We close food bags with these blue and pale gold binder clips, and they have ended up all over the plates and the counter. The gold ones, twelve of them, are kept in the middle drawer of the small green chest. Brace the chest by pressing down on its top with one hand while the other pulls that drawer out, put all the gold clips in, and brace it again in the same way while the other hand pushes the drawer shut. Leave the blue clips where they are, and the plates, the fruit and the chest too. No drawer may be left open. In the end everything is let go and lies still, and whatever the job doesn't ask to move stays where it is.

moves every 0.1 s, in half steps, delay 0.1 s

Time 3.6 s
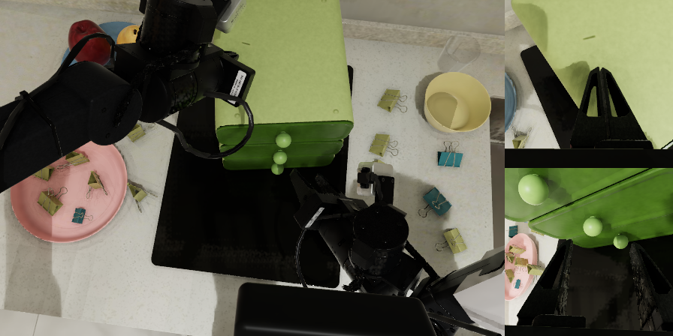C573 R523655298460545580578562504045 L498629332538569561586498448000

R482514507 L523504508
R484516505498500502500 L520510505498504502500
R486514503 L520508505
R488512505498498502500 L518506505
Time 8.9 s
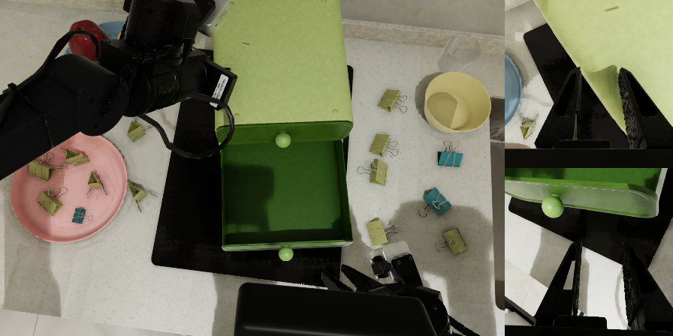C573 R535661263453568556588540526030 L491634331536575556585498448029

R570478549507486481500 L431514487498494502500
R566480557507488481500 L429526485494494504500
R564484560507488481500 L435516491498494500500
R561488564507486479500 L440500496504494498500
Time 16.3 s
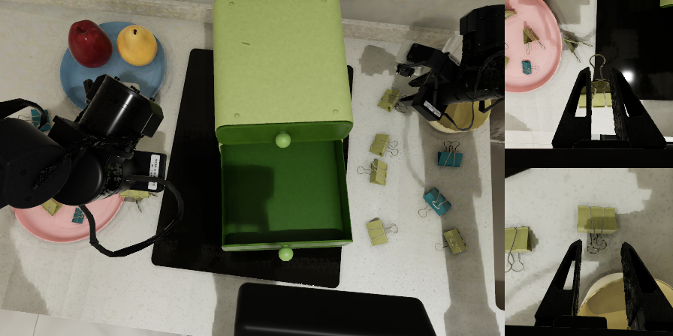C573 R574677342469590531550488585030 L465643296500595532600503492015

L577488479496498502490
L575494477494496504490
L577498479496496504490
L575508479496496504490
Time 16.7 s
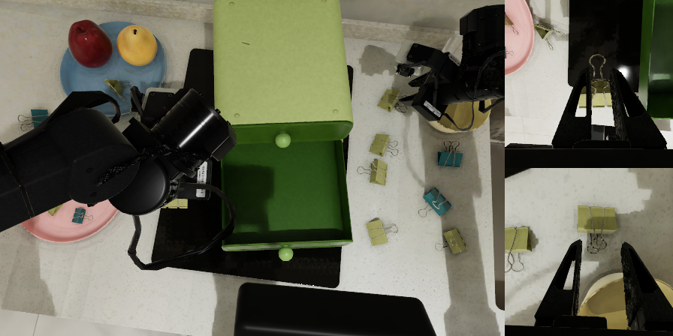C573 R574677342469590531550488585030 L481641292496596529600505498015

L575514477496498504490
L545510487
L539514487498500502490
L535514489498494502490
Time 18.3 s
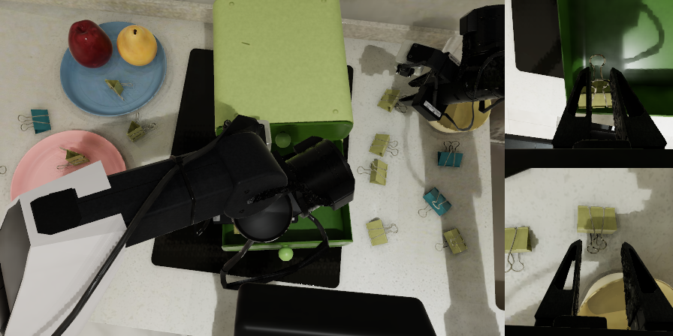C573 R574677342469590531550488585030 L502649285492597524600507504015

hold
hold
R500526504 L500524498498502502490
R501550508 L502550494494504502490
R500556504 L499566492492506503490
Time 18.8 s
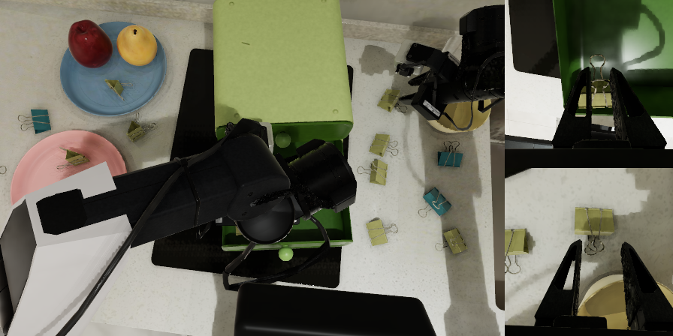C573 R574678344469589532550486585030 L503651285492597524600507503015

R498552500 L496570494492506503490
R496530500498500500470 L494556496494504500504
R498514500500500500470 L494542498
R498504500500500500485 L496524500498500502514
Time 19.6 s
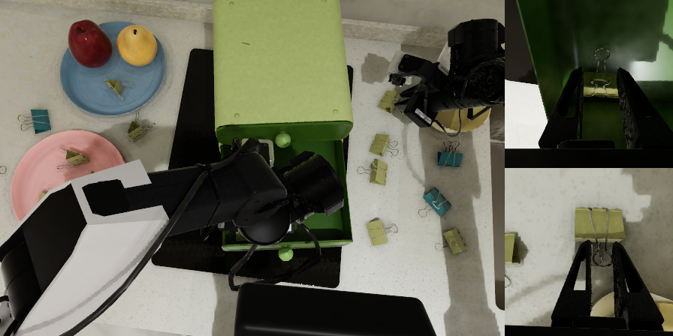C573 R574685342469591529550489586016 L502663284491598520600510498026

R494422472 L454428507503512492500
R487426455 L432452507502512494513
R481430451 L424480505502512494513
R474432448508502501490 L420504506502512496507
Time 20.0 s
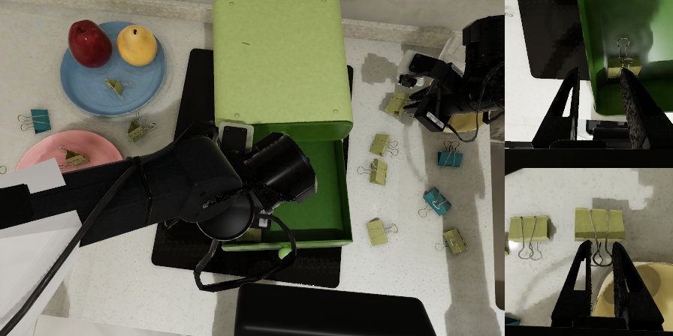C573 R574675335470591529551489585016 L494651285497597523599505489035

R472434448510504503490 L420512504502512496500
R470436446510504505490 L422516505502510496500
R468436448510504505490 L422518505502510496500
R466438450510504505490 L422522505504510496500
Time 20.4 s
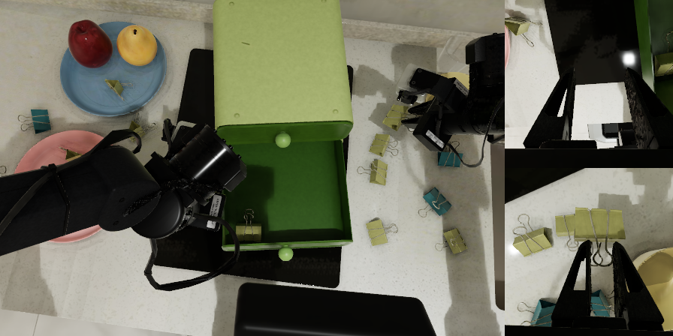C573 R569666325469589533554488583016 L479653286503597524598503478038

R464438450510504505490 L422524505504510496500
R462440451510504505490 L424526505502510498500
R461442453510504505490 L424528507504510498500
R459442453510504505490 L426530507504510496500
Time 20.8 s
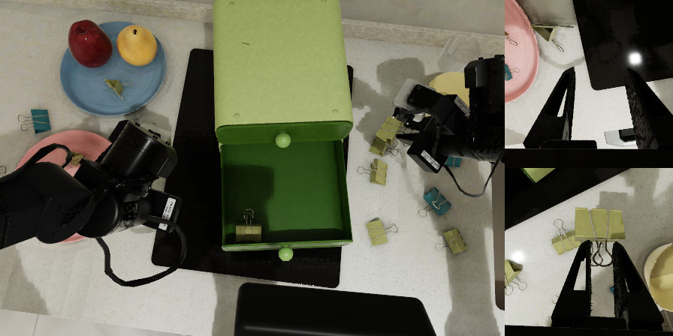C573 R563657315468587539558486580016 L466658288508596526595501468038

R455442453510502505490 L424530505504508496500
R451442455513502507490 L424530507504508498500
R449444457513504507490 L426530505504508498500
R445448456513504509490 L426532507504508498500
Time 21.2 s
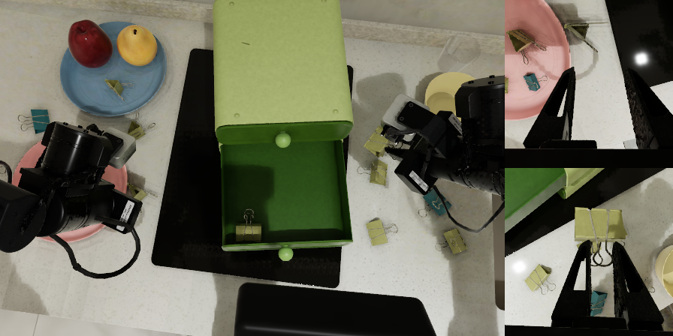C573 R555649307467583545561483577016 L453664290514595528591499458038

R441450458513504511490 L424532507504508498500
R437456460513504511490 L424530507504508498500
R431462463513506511490 L424532505502508498500
R426476467513504511490 L424532507504508498500
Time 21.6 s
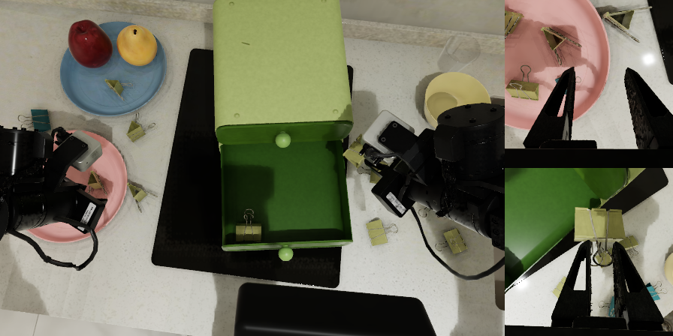C573 R544641300466578553567481572016 L439669292519593530586499449038

R422488471513502511490 L424532507504508498500
R428508479509502509490 L430526507502506498500
R437522486507502508490 L440520506502504498500
R451528491504502506490 L450514507504504498500
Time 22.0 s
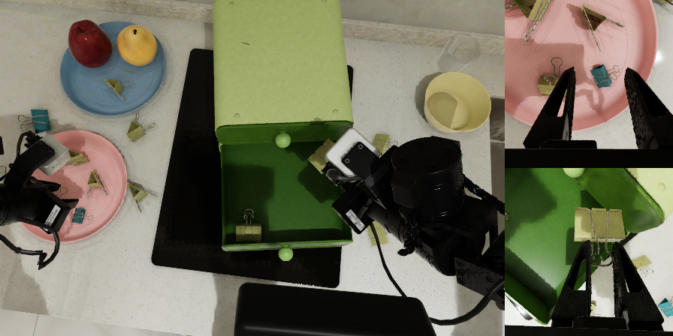C573 R532638296463570561572480567016 L427674293524592531581499442038

R469520492 L470508504
R480520495502500502490 L474504506502500500500
R480518499 L476502508502504500500
R482518499502502502490 L474504506
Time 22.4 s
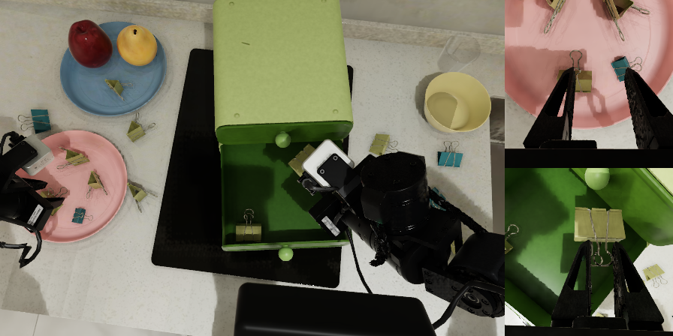C573 R526642296462567563573480565016 L421675295525591532580500439038

R484518499 L480504503500502498500
R486516499500502502490 L484502503
R486514499502502504490 L484502503502502498500
R486514497 L484502501
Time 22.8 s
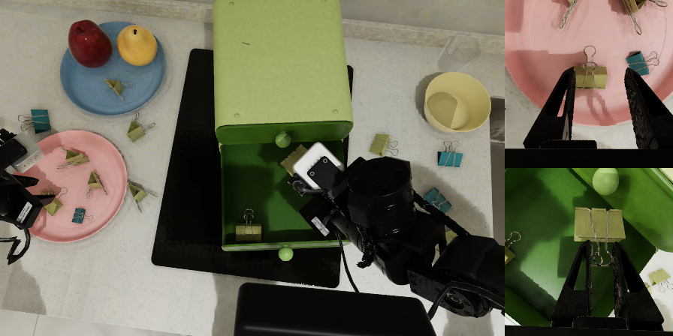C573 R524644296462566565574480564016 L417676296526591532578500438038

R488514497502502502490 L482504501502502500500
R492508499 L490502501
R494506498 L496500500
R496502498
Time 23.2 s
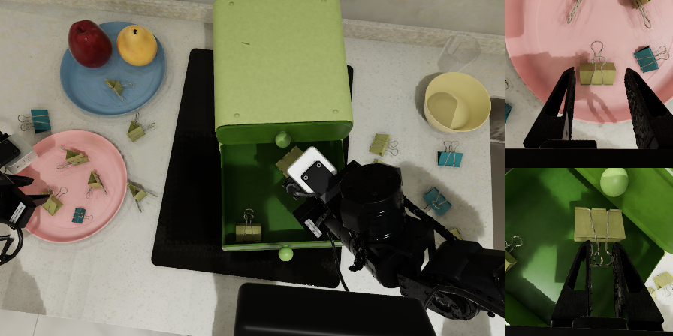C573 R522646296462565566575480563016 L415676296526591533577500437038

hold
hold
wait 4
R500522504 L504528504
R501544510 L509556507
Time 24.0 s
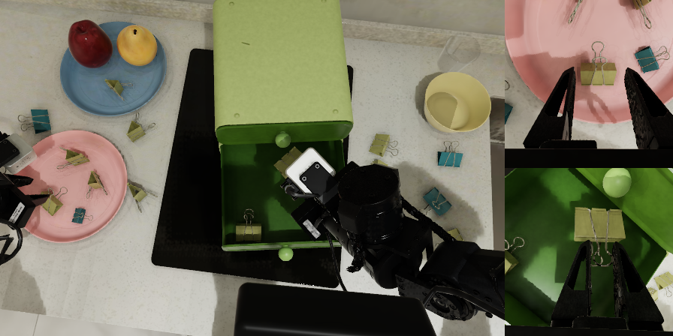C573 R521646296462564566575480563016 L414677296526590534577501437038

R501560520 L512560501
R502562530 L510546495494500498500
R503554540 L506524498496500500462
R503550544 L504512498498500500462
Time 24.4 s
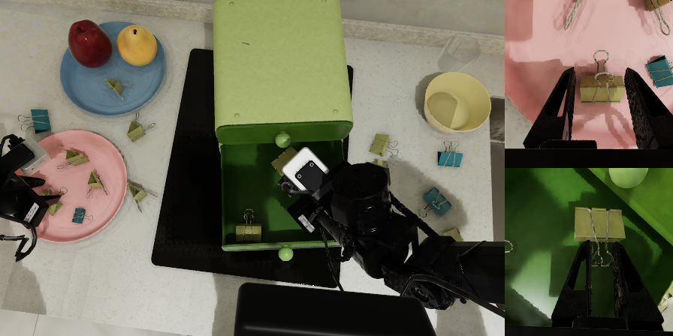C573 R521655300461564566575480563016 L416685298527590533577500436031

R503538540498500498504 L502504498500500500478
R502532530 L502504498500500500486
R501520518500500498514 L505478490500496500486
R503512508500500498511 L509452481500494498486
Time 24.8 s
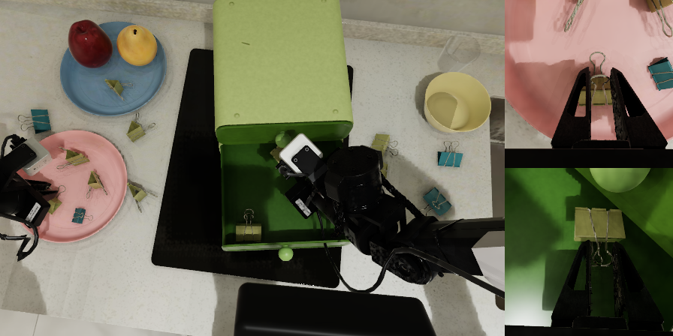C573 R521662306462565566575480563018 L416686298527590533577500437016

R504494496500498500506 L524442472502494500490
R505480488 L538448467504492500490
R507472483500498498500 L551454458504494500490
R505476490 L534472474
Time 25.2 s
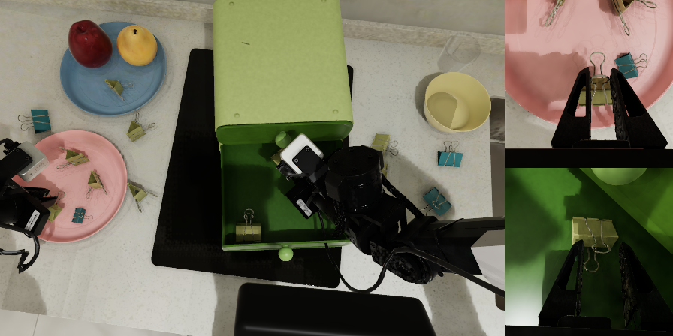C573 R522661305462566565574480564027 L422675291526590535582499442016

R503474488500496498500 L537470481504498500490
R507474483498492496500 L547464479502492498490
R507470479498490496500 L558452474506494498490
R505474490 L539468483
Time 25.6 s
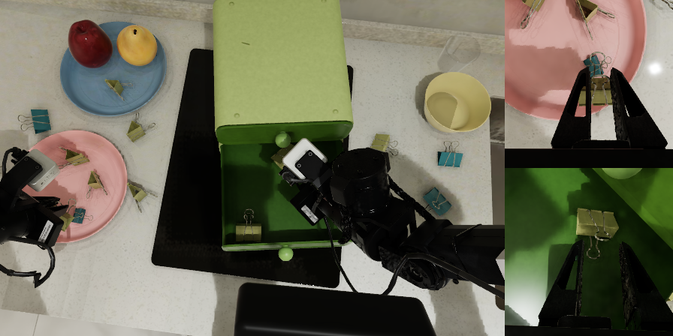C573 R523658302462568563572479566027 L429670288525589538584500446015

R507474489498494500500 L541470483504498500490
R511476483496492496500 L549466481500494500490
R515472481498492496500 L563452480504498498490
R507474491 L541466489
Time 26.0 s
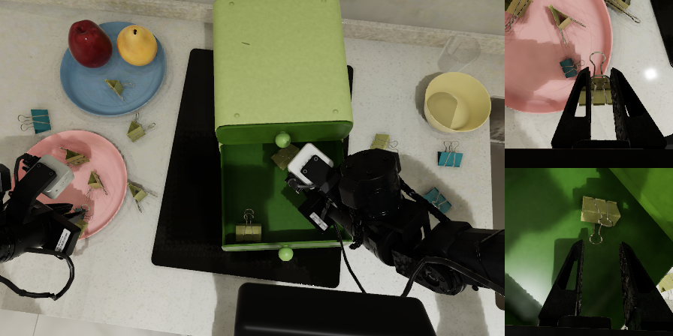C573 R525655299461571559568480570027 L437663284523589540587500450015

R512478493500492498500 L544466495506500498490
R517484489496488496500 L552462492504494500490
R523484486494488494500 L568450491508498497490
R520482499500494498500 L548466497506502496490
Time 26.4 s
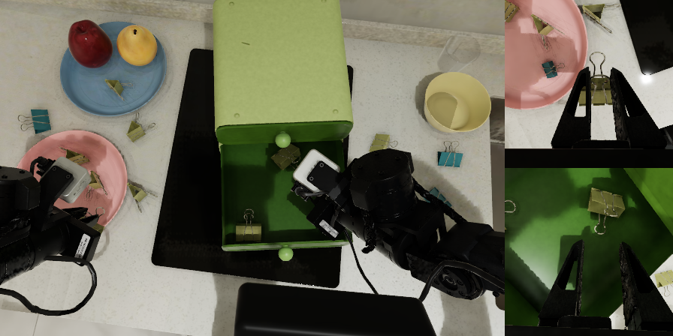C573 R527653295459574554562480575027 L446656282521588543589501455015

R520484501500492498500 L548468497504502496490
R526490496496490496500 L554464496504494498490
R532492494496490496500 L570454497506496496490
R520490501500494498500 L550470496
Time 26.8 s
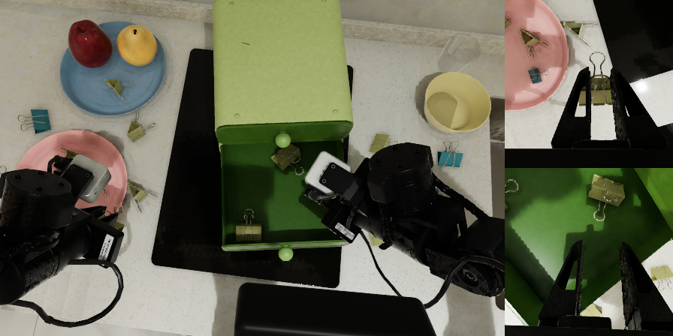C573 R530651294457576549556480580027 L455650282520586547591501459015

R528494500498490496500 L550472498504500498490
R538498493494484494500 L554470498506492498490
R548500497494484494500 L572464501508494493490
R548498501494484494500 L572466501506494496490
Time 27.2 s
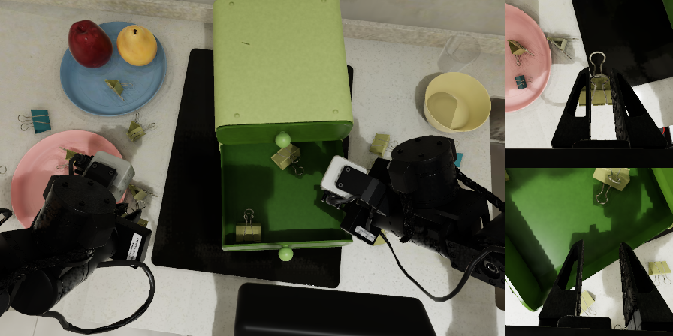C573 R535652292455579541547482586027 L465643282519584551594500465015

R548504501494484494500 L573468505506492496490
R546508501494482496500 L575470505506492496490
R546512499494482496500 L575474507506492496490
R546514499494484496500 L575476509506492494490
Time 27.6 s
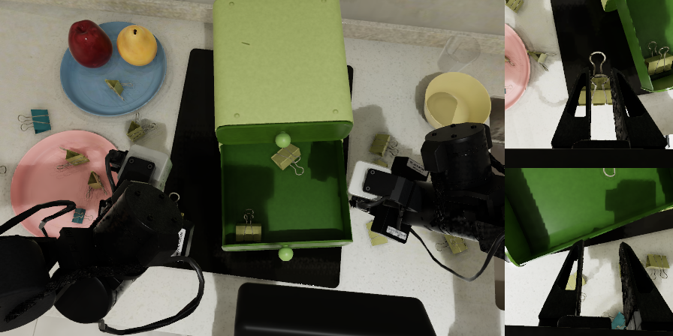C573 R543653291452582531533485593027 L478637283517581556596498473015

R544518499494484496500 L573480513506492494490
R542522499494484496500 L573484515506492496490
R540526497492482499500 L573490517506490496490
R540528495492482499500 L575496517506490494490
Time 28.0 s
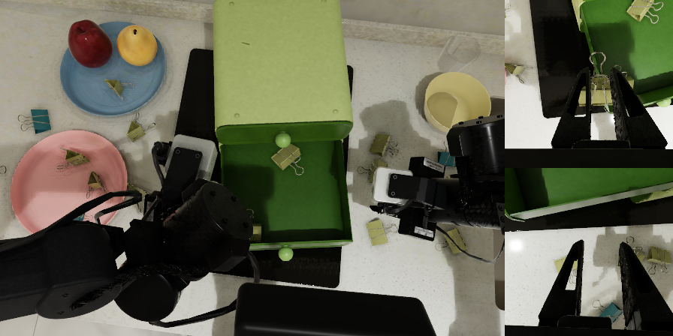C573 R551657289449584519517488598027 L494633287516578561598495481015

R540532495492482499500 L574502519506490494490
R536534493490482501500 L572506521508490495490
R533536492490482501500 L570512523508490495490
R533538492492482501500 L570518523506490494490
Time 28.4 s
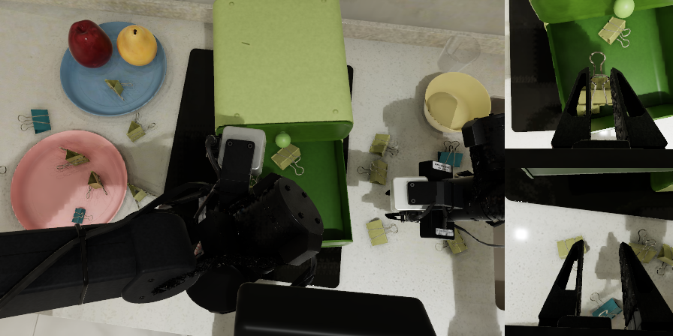C573 R557662288447585509504491600027 L506634291514575565599492487015

R529540490492482501500 L566522527506488494490
R527540490490482503500 L564526528508488493490
R516526495492490503500 L539518517506494496490
R514524497494494500500 L533520514504494496490
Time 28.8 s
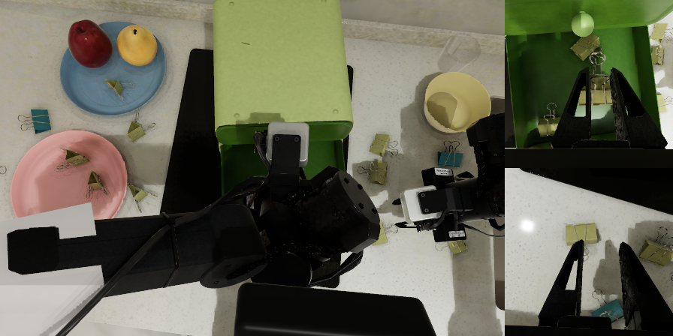C573 R562669285446584497490497599027 L518639295512572569599489494015

R512524493496488502500 L533516518506492494490
R514522493496488504500 L533520520506492494490
R510518495494494502500 L521518511
R508514495496496500500 L515512511502496498490
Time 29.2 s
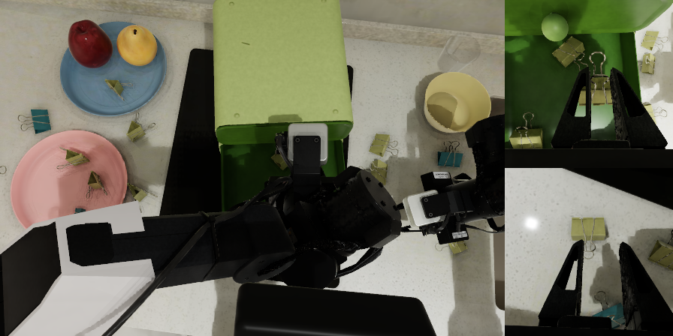C573 R564673284445583492482498598027 L524643298512570571599487497015

R506512498498494502500 L515510513504494496490
R508512497498496502500 L513510513504494496490
R508510497498496502500 L513512509
R506508498 L511510509502496498490
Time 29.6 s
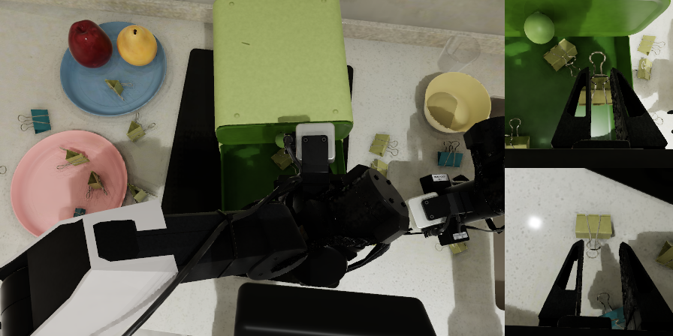C573 R564675283445583489479499598027 L526644299511568572599485499015

R504508498498496502500 L511508509
R504508498 L511508507
R506508500498496502500 L509506507502496498490
R504504500 L504502506
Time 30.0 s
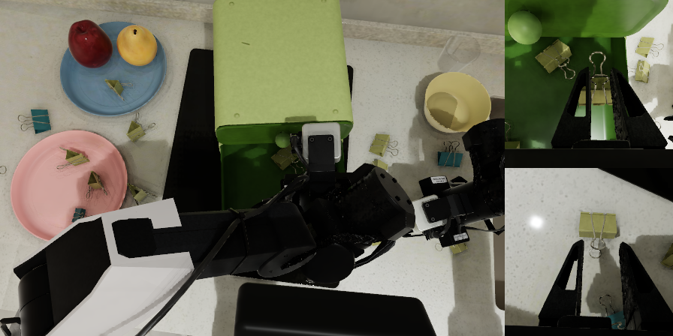C573 R565676282445582487476499597027 L528646300511568573599484500015

L502500504
L500498504
hold
hold
hold
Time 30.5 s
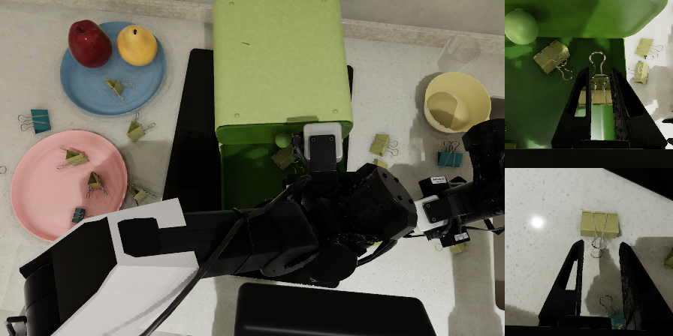C573 R565677282445582486475500597027 L529646301510568573599484501015

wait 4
R494526498500504500500 L501528508
R486552495500506500500 L501556516
R485554489 L498572528
R487542487 L501570538
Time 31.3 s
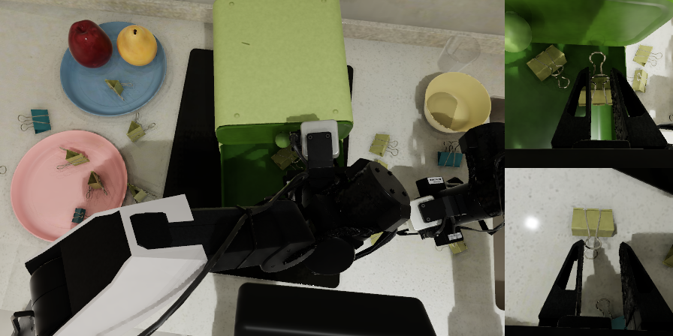C573 R564683283444582489478498598027 L530653305511567574598482502015

R491524493498500500474 L500548534500500502504
R494512494498500500474 L500532524
R496504496498500500486 L501518510500502500514
R498502496498500498486 L500508502500502498511
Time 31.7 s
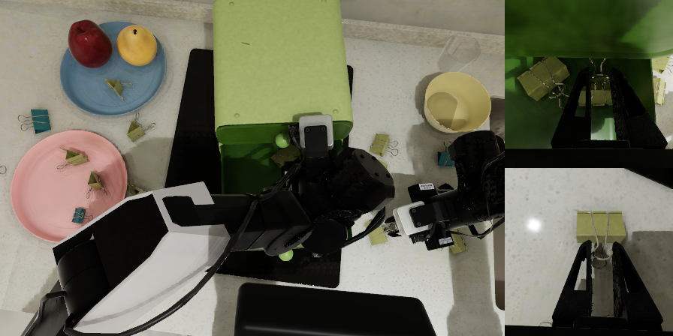C573 R563686283444582488478499598015 L529660310510567574599483503018

R502476498506506502486 L495480482498504500506
R504448502514512503490 L489460463498506502500
R506432502520518505490 L471454458498512502500
R505428508527520508490 L451466457498518502500
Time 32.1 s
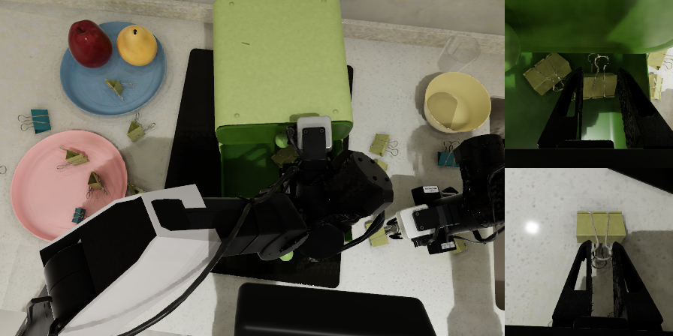C573 R563682282442581494483495598015 L528656307512567574599483500026

R504428502527520508490 L431482467496518504500
R502426498527522508490 L426488473496516506500
R494422496527522510490 L423492481497516508500
R487422493525520512490 L423494485495516508500
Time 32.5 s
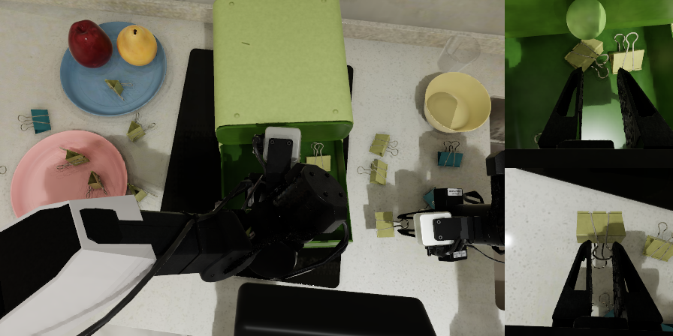C573 R563670282438577516499480598015 L516652301518568571598486488026

R473426492523518514490 L421496492495516508500
R463428489523518516490 L422498497495516508500
R453434489521516517490 L420502502495514510500
R449440490517514517490 L420502506495512510500
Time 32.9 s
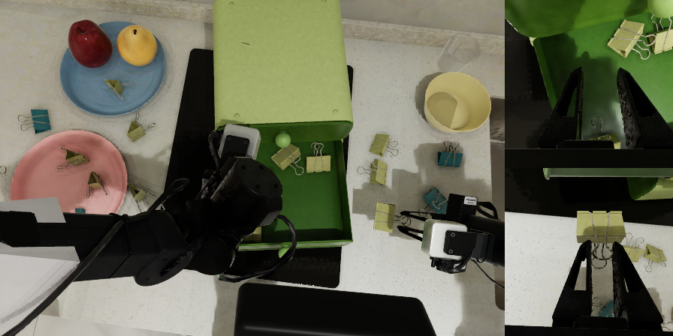C573 R558657281435567535518468593015 L502652299522572566597492476026

R441448494515512519490 L423506511493512513500
R439454494516512521490 L423508515493514513500
R438462496512514523490 L423514519491514515500
R440468496508514524490 L421516524491512517500
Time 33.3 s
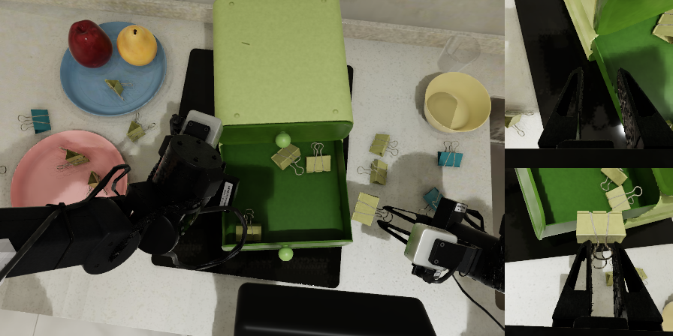C573 R548647282432554550534463587015 L488653303523576560594498466026

R436474500506514524490 L428520529489512517500
R432482503502514522490 L432522533487512515500
R428490505497512518490 L437524539485512515500
R428494505493510517490 L439528540485514515500
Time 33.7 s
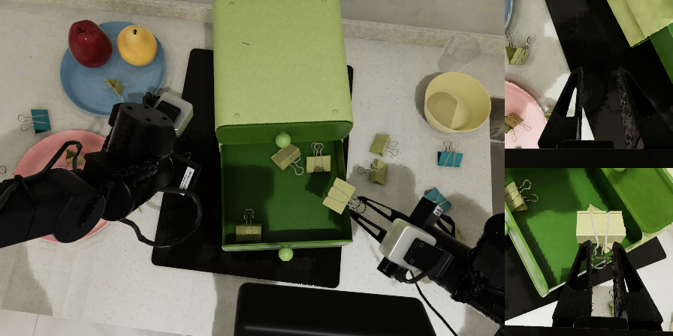C573 R537641284432541561551467579015 L474657308520583552589506456026

R429496511491510513490 L445534544483514513500
R429498517491512511490 L449536546481514513500
R429504521489512509490 L455542547477516514500
R431512519486512505490 L459542547477514512500
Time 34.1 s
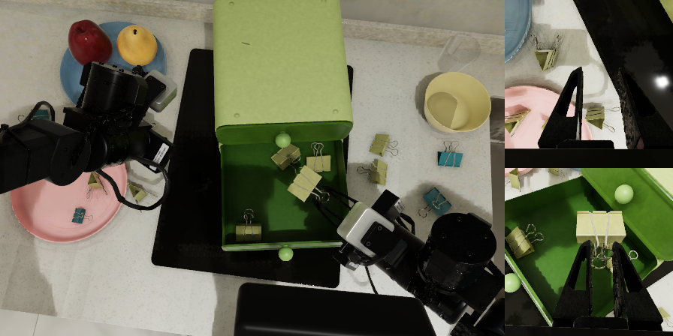C573 R525640287435538566562477575015 L464663317517590539582509444026

R455512511490506501490 L476528532486508507500
R461514509490506499490 L484526525486508505500
R465514514488512499490 L486524523484512505500
R461510517490510501490 L482528529486510505500
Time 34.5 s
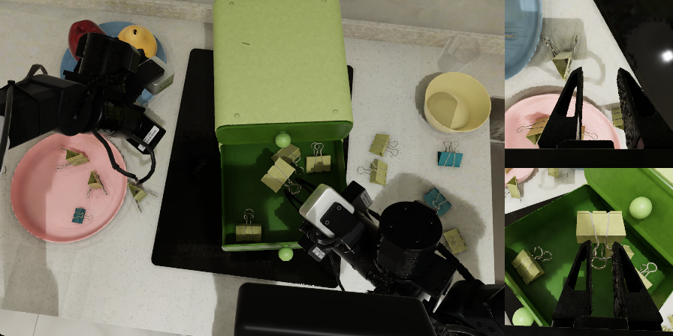C573 R516642291440543567568483572015 L459669323514595528577507437026

R472510508492504501490 L489522517488506503500
R480512507494504498490 L495516512490504501500
R483512509492506497490 L497514510492506501500
R482510507492506497490 L495512512492506501500
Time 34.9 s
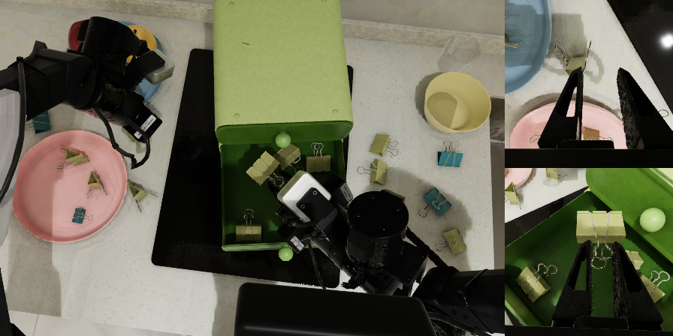C573 R512644293443547567571487569015 L457673327513597520574504433026

R484508507494506498490 L495514508492506501500
R486508505496506498490 L497512508494504502500
R486508507496506498490 L496510506494504502500
R484508505494504498490 L496510506492506501500
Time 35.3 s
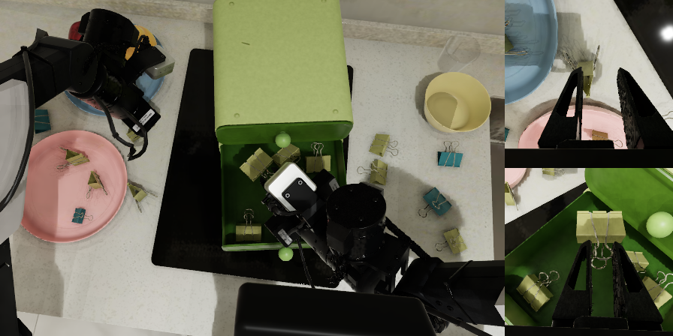C573 R509646295447551568574488567015 L456675330512598516572502430026

R488506505 L496510504494504500500
R494502502 L498506502
hold
hold
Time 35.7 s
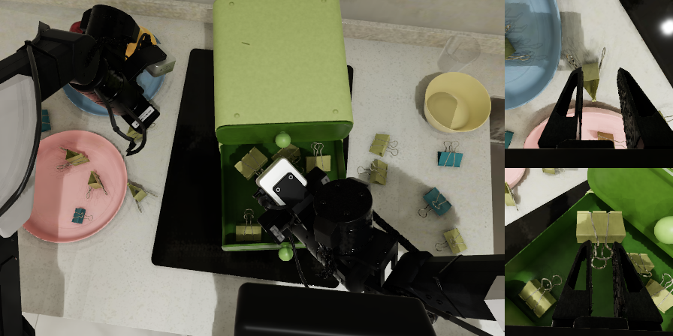C573 R508647295447552567574489566015 L455676331512598513571501429026

L502500496
L502500496
hold
hold
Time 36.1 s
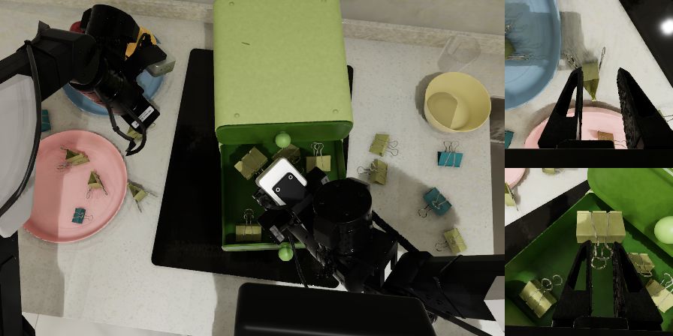C573 R508646295448552567574489566015 L455676330512598513571501429026

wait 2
R500524502 L502518496502510496500
R498548504 L503536492505520492500
R499564516 L499548492505524492500
R502570530496500494490 L500550496505524492500
R503558548 L500542502504512496500
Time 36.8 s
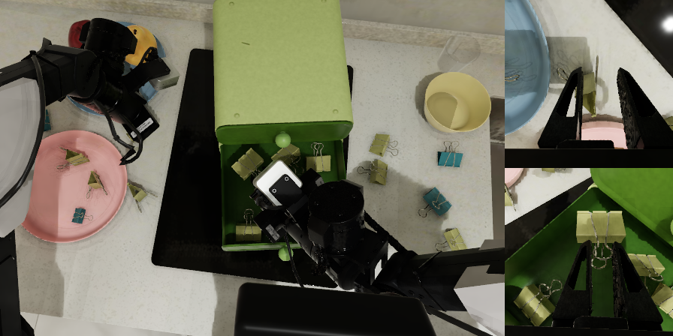C573 R506653297447551567574490566015 L457682330520597514558500419026

R502544556 L500540500
R503536546500502498504 L500524500500500500474
R504532534 L500512500500500500474
R501524516500498498514 L500504500500500500489
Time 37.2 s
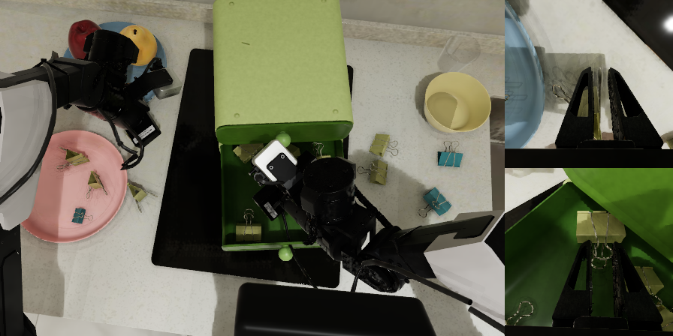C573 R506660306448552568575490565015 L457689330521597514556500417007

R503514508500500498511
R509490483500498498506 L502472496508500497500
R514468467498496498500 L503446490514500497500
R522458464498496496500 L518434473520498495500
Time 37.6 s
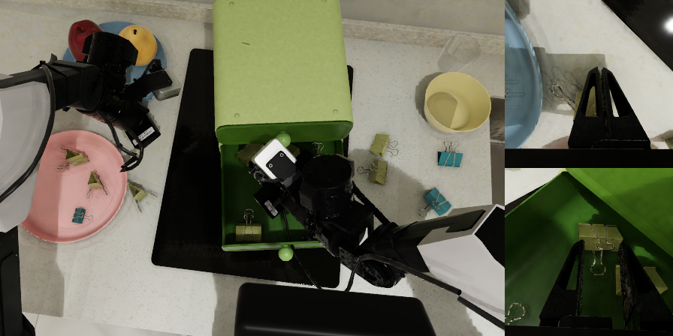C573 R507662305448554567574490566026 L457687329522596516556501417002

R524452470500494496500 L531440462524498492500
R526460476498494494500 L535456453520500493500
R535466482495492492512 L535458453518500493500
R541470487495490492512 L539454455515500491500
